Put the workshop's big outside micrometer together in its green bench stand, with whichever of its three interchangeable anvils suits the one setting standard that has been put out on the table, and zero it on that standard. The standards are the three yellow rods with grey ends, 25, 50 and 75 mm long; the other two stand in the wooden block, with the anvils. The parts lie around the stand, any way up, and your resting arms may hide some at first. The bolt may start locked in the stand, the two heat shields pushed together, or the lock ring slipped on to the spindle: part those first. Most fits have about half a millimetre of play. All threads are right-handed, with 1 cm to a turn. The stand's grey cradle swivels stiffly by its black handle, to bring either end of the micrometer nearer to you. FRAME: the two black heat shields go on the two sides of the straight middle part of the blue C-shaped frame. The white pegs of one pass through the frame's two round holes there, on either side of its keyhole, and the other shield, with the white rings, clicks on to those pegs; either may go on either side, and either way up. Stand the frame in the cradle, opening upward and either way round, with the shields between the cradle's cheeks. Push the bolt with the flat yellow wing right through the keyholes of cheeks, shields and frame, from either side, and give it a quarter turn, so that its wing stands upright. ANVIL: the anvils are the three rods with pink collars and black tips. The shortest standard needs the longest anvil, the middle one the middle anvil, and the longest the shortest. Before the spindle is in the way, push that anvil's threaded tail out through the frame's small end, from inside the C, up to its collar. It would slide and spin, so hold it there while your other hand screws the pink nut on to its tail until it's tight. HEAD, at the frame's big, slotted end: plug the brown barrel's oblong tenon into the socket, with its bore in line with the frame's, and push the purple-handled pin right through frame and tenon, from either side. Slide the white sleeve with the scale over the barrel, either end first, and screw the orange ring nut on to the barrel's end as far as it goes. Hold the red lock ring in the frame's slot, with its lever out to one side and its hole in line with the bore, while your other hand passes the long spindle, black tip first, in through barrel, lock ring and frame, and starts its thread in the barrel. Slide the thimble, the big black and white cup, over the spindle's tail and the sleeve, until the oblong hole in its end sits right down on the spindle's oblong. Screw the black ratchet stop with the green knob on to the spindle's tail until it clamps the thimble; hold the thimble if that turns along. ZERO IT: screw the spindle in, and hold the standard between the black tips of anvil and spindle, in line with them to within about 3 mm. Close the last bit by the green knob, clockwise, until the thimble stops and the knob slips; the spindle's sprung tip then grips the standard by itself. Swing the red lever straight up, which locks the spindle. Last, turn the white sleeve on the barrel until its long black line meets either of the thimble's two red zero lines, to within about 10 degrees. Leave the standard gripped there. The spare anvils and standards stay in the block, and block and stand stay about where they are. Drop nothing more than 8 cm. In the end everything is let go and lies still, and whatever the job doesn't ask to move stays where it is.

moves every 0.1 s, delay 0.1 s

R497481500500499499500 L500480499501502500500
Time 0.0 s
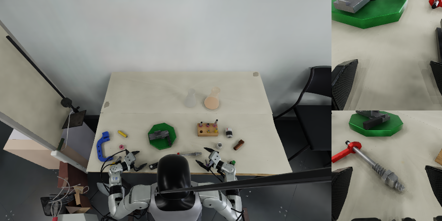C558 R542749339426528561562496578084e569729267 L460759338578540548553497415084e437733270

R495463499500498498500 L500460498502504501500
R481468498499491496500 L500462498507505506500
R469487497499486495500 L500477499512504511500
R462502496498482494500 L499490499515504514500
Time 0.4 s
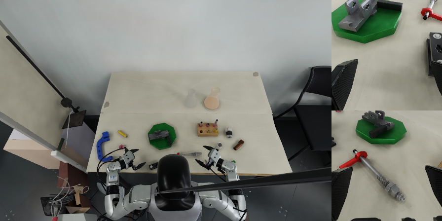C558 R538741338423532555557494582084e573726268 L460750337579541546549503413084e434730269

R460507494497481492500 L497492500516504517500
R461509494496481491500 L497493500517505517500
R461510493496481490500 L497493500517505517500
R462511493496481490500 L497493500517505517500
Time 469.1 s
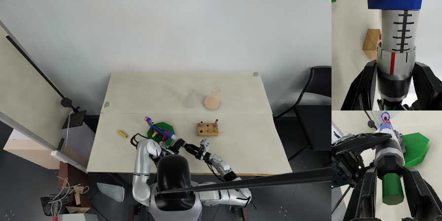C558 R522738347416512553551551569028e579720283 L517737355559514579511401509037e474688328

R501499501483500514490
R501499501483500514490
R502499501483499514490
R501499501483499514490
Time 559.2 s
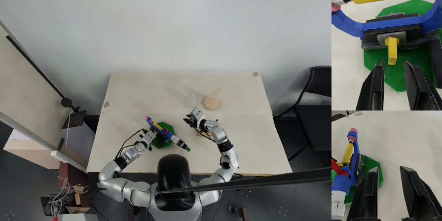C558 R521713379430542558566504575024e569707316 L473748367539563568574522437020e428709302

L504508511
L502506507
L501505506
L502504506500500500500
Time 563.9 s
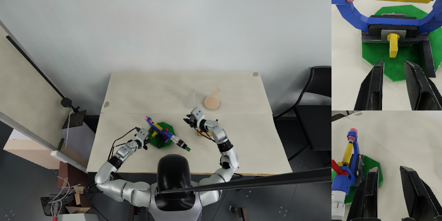C558 R521713379430542558566504575024e569707316 L470744364550564558577499436022e426704298

hold
hold
hold
hold
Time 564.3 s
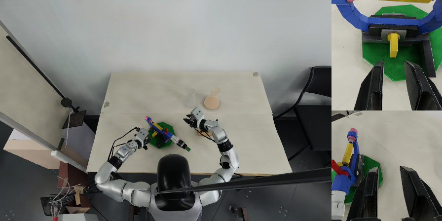C558 R521713379430542558566504575024e569707316 L469744364550564558577499436022e426704298

done
